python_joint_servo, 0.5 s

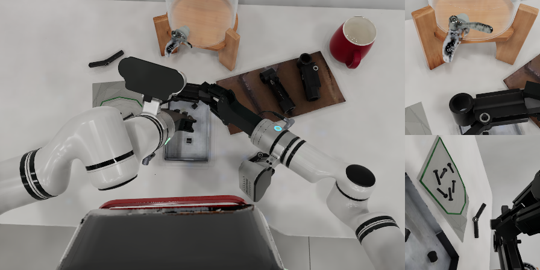R joints 1 120 -107 -62 119 38 -199, 401 -29 116, 66 70 -27, 30 8 95, 30. L joints -41 -112 134 103 -18 -81 -56, 354 28 118, 45 -20 -87, -34 -94 4, 10. Camera 105 -15 796, 29 0 -96, -1 -100 0
right.servo_j([0.019, 2.098, -1.863, -1.078, 2.082, 0.662, -3.473])
right.gripper.move(0.030)
left.servo_j([-0.710, -1.957, 2.347, 1.798, -0.318, -1.422, -0.975])
left.gripper.move(0.010)

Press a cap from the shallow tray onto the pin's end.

right.servo_j([0.081, 2.117, -1.858, -0.914, 2.229, 0.704, -3.627])
right.gripper.move(0.000)
left.servo_j([-0.899, -1.905, 2.083, 1.643, -0.612, -1.505, -0.855])
left.gripper.move(0.000)
